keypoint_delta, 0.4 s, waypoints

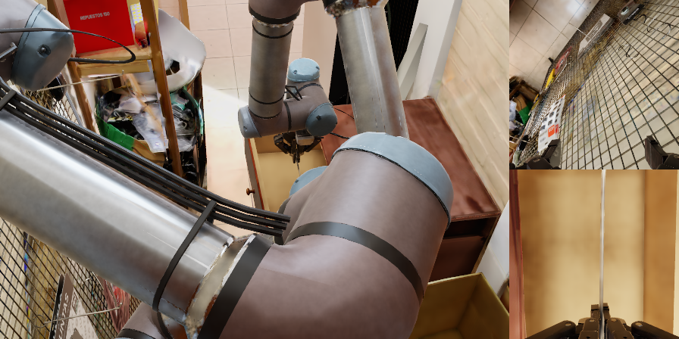R 115 1068 1138, -1 100 8, -99 0 -12, 5. L -412 470 605, -36 88 32, -66 0 -75, 88. Camera 1075, 0 70 71, 100 0 0

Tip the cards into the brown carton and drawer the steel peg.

R496618502495500499505500501
